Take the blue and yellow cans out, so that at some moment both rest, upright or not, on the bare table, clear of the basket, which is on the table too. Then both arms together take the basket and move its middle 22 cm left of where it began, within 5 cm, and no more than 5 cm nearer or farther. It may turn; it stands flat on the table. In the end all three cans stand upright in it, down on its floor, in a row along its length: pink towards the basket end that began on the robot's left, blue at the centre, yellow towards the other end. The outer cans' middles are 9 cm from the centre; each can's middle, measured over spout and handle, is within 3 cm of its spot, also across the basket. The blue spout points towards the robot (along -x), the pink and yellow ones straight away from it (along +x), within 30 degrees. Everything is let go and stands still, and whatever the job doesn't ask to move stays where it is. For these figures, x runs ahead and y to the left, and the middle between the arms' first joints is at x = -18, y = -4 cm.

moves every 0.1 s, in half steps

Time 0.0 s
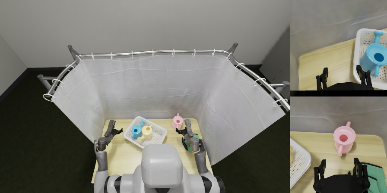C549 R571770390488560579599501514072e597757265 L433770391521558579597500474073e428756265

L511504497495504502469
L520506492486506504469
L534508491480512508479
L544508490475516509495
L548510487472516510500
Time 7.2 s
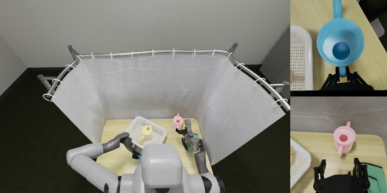C549 R571770390488560579599501514072e597757265 L482793335534593484456500410015e397699307

L501516498
L501514498
L500514500
L500514500500502500490
L501510498
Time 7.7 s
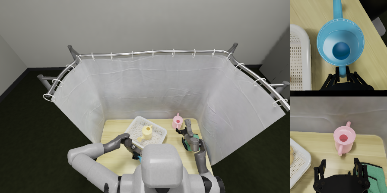C549 R571770390488560579599501514072e597757265 L482797335533593484455500411015e397701307

L501504498
hold
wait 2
L500500500500500500528
L500500500500500500528
L500500500500500500523
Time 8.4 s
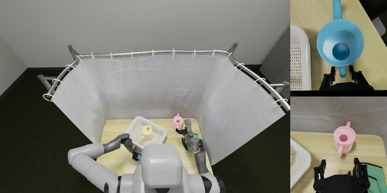C549 R571770390488560579599501514072e597757265 L482797335533593484455500411038e397700307

L500500500500500500506
L497470501
L495442502
L494416515502508501509
L494404524503516504509
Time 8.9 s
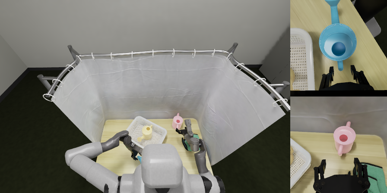C549 R571770390488560579599501514072e597757265 L480785335531593481452498413046e397697307

L499434536508526506506
L506470540510534507500
L505492537510536507500
L504498539510536507500
L503500536507538508500
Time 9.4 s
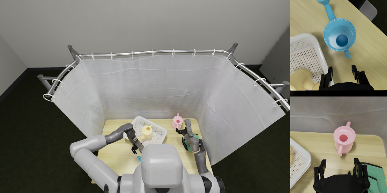C549 R571770390488560579599501514072e597757265 L481779344519596480427501432049e402693316

L503500536507538508500e538468548
L503498536510536507500e538460543
L500498538511536508500
L503498538512536507500
L503498536511536506500
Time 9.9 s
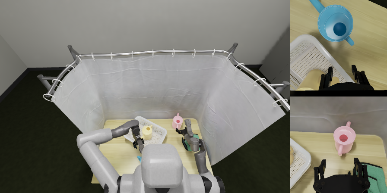C549 R571770390488560579599501514072e597757265 L482779352508598484410500457049e410688324

L503498536509536505500e534462525
L503500536512536504500e537456524
L500498538513536505500
L502498535512536504500
L503500536511536501500
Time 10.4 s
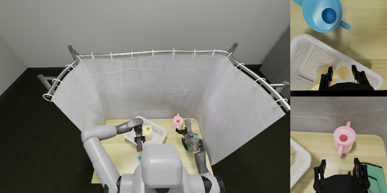C549 R571770390488560579599501514072e597757265 L483779360501600492401500489049e417682330

L504500534511536501500e522474510
L504500534512536499500e520474509
L503496538512538499500
L502498535510536498500
L504500534511536497500
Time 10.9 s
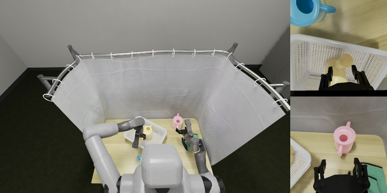C549 R571770390488560579599501514072e597757265 L484779370501600503404500527049e421679331

L507502533511536497500
L506504531509532496500
L504504518505518496500
L502506513502514496500
L503508515504516497500
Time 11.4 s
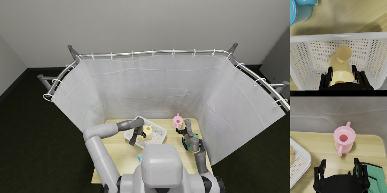C549 R571770390488560579599501514072e597757265 L485781376504600508412500547049e420681331

L501510514504514497500
L501508512504512497500
L501504507501508498500
L502504508501506498500
L502506513504510497500
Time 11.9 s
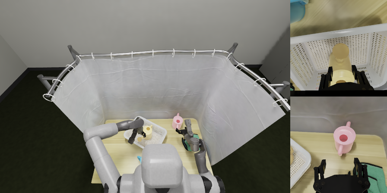C549 R571770390488560579599501514072e597757265 L486783379507599511418499557049e419684331

L503508511504510497500
L500504504e502492501
Le504488502
hold
hold
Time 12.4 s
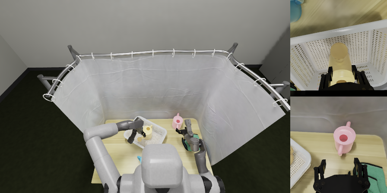C549 R571770390488560579599501514072e597757265 L486783380508599511420500560049e420685332

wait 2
L503524499
L503546499
L500566496
L499570497
L497560496497500501490
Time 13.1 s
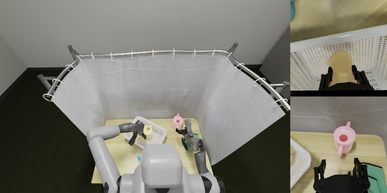C549 R571770390488560579599501514072e597757265 L486795380508599512420500560048e422690333

L497548496497500501490
L498526499500500500460
L498510499500500500460
L497502501500500500471
L498500499500500500475
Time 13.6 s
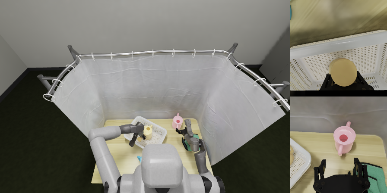C549 R571770390488560579599501514072e597757265 L487800380509599511420500560025e423692334

L501480498500492500475
L505460496500486500475
L514426496503480499490
L517402493503472499490
L520390492503468499490
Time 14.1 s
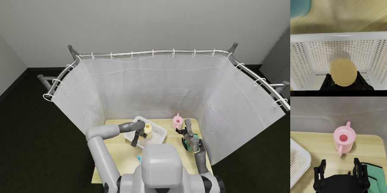C549 R571770390488560579599501514072e597757265 L489785377506599511410501544025e421685333

L520390492503466499490
L509414487504466502490
L500436482504464502490
L492466473502464501490
L486484472504464502490
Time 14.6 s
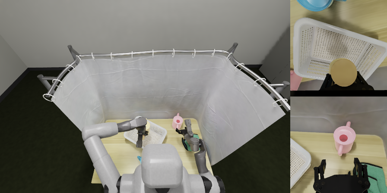C549 R571770390488560579599501514072e597757265 L489769373501599514401499515025e420676330

L481496467501464503490
L479498464498462504490e500470491
L479498464501462503490e505462491
L478496468503464504490
L479500466500464504490
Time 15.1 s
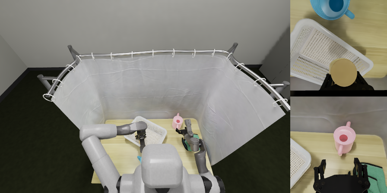C549 R571770390488560579599501514072e597757265 L485769364495599513402497480025e419670328

L478500465498462504490
L478500465499462502490e505470491
L477500467499464502490e507462490
L469498472500464504490
L470500471501462503490
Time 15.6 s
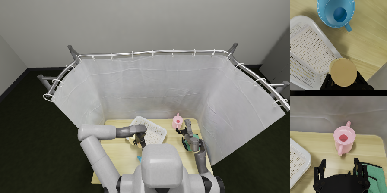C549 R571770390488560579599501514072e597757265 L478769355488599508417495444025e419666326

L469502470499462502490
L466502470499462502490e488490484
L464504474499462502490e486488484
L460502477499462502490
L460504474499462502490
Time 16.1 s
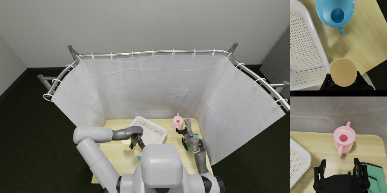C549 R571770390488560579599501514072e597757265 L469770347485599502441493419025e414666322

L461504475500462500490
L461504475500462500490
L460504477500462500490
L463518476500464500490
L467532478501464498490
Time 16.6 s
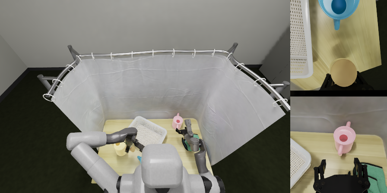C549 R571770390488560579599501514072e597757265 L460771342484599498469493405025e407669316

L478552482501474498490
L488564489503484499490
L494570490504492500490
L498568495505494498490
L500542496e495540502
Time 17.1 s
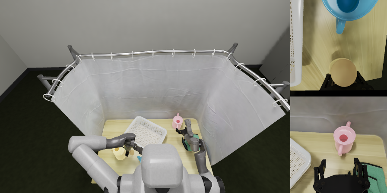C549 R571770390488560579599501514072e597757265 L457787340486599500482498402025e404681317

L499536497501498498490
L502538501503498499490
L498540499503496499490
L500528500
L498522499
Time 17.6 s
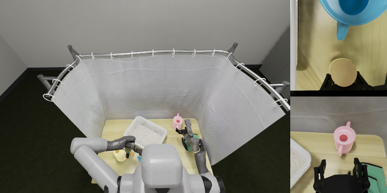C549 R571770390488560579599501514072e597757265 L457795340487599502484500401025e403688317

L499520502
L501518503
L502516501
L502514501
L502514501
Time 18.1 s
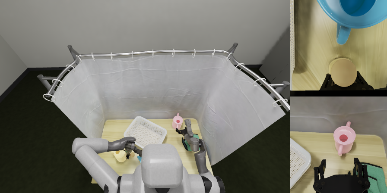C549 R571770390488560579599501514072e597757265 L457799340486599502484500401025e404690318

L501514503
L501508503
L501504503
hold
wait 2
L502500501502500501525
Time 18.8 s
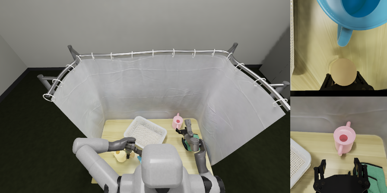C549 R571770390488560579599501514072e598757265 L457800340486599502485500401026e404691318

L502500501502500501525
L500500500500500500522
L500498500500500500506
Re520492501 L499476502499500493500
Re523492503 L500456500499498486500
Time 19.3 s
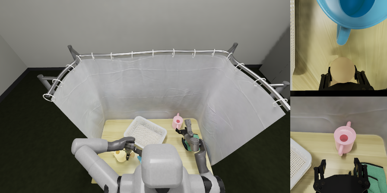C549 R571770390488560579599502514072e599756265 L458798340490599501484499401049e403690316

L500436504499498481500
L501428503498500478500
L499424506499500477500
R489502494495502504476 L499430522500488475500
R482504488493504505476e494504506 L498436542501478473500e471514435
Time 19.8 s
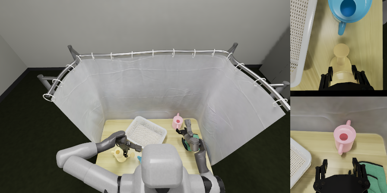C549 R571771389488562578599503513058e598757265 L458781341510599498489499401049e394684300

R482500491495504504484e503500506 L496460537500484482500e484516462
R474502481491506509500 L496484546500478487500
R459504471483512516500 L497498560500468487500
R441502466481516524500 L493500578503462486500
R437502464482516525500 L493500576503462486500
